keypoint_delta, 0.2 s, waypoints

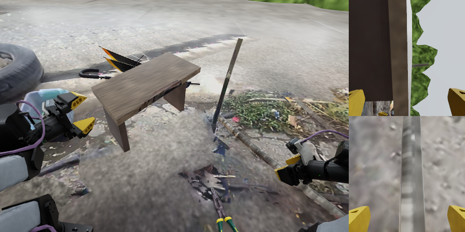R 413 516 344, -40 72 56, 84 3 55, 70. L -257 335 411, 59 -1 81, -3 -100 1, 76. Camera 556, 3 65 76, 100 -4 0

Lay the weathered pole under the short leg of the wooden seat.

R494513505509501509503498501 L500500500500506500501497499
